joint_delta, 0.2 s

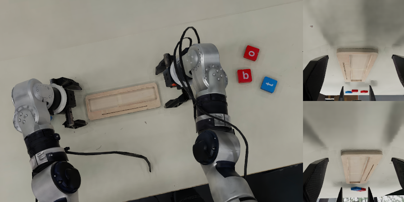R joints -74 -7 -49 64 85 12 -92, 371 -85 29, -2 44 -90, -100 -1 1, 82. L joints -75 14 46 70 -89 14 89, 373 112 27, 1 -43 -90, 100 0 2, 81. Camera 108 0 1013, 24 -5 -97, -21 -98 0

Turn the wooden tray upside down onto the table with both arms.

R499497502498497496499501 L503499501490504490503501
